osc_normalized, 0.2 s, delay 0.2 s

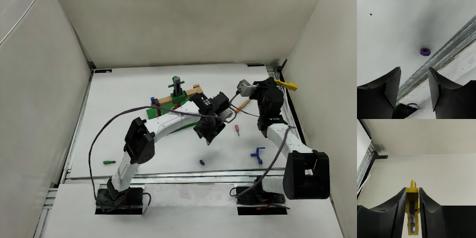R 421 -354 277, 99 -10 -7, 6 -15 99, 18. L 217 -77 142, 7 -23 -97, -74 -66 10, 43. Camera -191 23 964, 53 2 -85, -1 -100 -3

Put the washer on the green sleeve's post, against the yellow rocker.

[0.000, -0.002, 0.000, -0.003, 0.001, -0.005, 1.00, -0.091, -0.046, -0.075, 0.041, 0.006, -0.053, 0.03]
